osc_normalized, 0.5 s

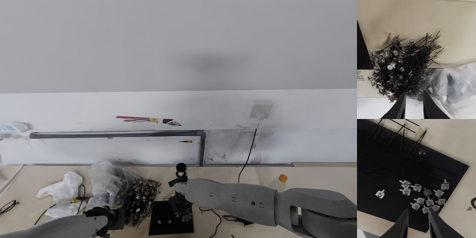R 503 57 71, 5 4 -100, 45 -89 -1, 23. L 424 319 152, 35 3 -94, -6 100 1, 20. Base. Camera 157 61 926, 75 1 -66, 1 -100 -1

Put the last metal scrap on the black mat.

[0.277, -0.373, 0.054, -0.034, 0.015, -0.017, 0.35, 0.000, 0.000, 0.000, 0.000, 0.000, 0.000, 0.56, 0.000, 0.000, 0.000]
